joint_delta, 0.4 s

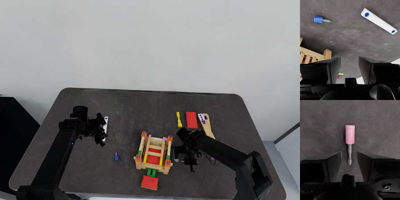R joints 30 101 66 -56 5 -57, 270 -170 34, 0 -9 -100, -100 3 0, 28. L joints 7 83 71 -56 23 55, 336 276 166, 38 -35 -86, 79 61 10, 32. Camera -55 41 886, 66 1 -75, 4 -100 2

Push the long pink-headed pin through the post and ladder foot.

R495516482535502496499 L500500500500500500501
